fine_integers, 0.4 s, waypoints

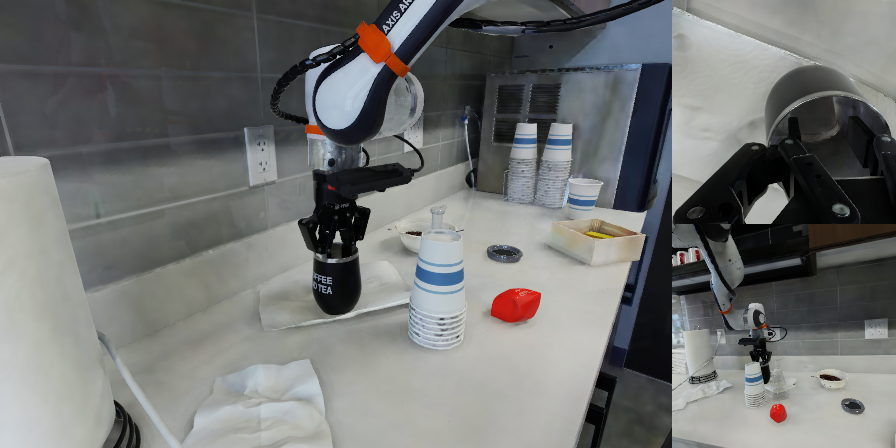R 587 152 97, 0 0 -100, -1 100 0, 41. Camera 86 534 373, 76 -58 -31, -61 -79 -2
58745,15224,9651,-105,31381,40,4119

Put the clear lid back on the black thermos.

59017,14835,16170,-100,31431,39,4172
